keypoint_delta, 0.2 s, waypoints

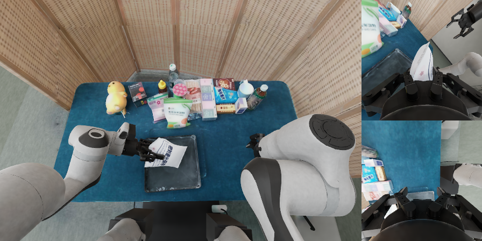R 256 576 90, 0 100 1, -5 1 -100, 85. L -87 688 135, 88 45 -10, 26 -67 -69, 53. Camera 890, 1 92 39, 100 -1 0

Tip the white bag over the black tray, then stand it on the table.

L506474487463579530473520474
